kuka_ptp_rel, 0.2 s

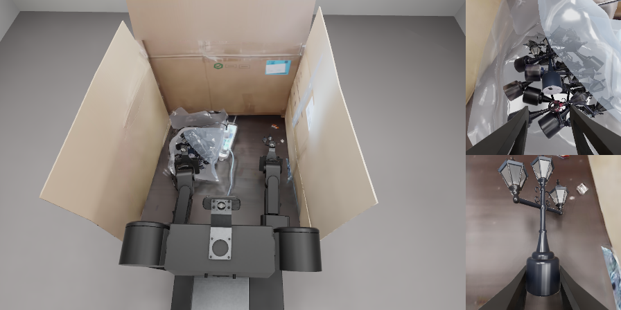R joints -11 -3 -1 -93 4 -2 63, 488 -192 41, 65 -4 -76, -5 -100 0, 32. L joints 4 0 -8 106 -5 14 -59, 456 183 96, 79 9 -61, 12 -99 0, 46. Camera -139 -39 1207, 49 2 -87, 2 -100 -1

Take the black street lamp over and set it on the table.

R: PTP_REL {A1 0.02, A2 -0.03, A3 0.02, A4 0.92, A5 -0.02, A6 -0.16, A7 -0.58}
R: GRIP(0.0)
L: PTP_REL {A1 0.04, A2 -0.09, A3 -0.02, A4 -0.17, A5 0.11, A6 0.06, A7 0.11}
L: GRIP(46.4)
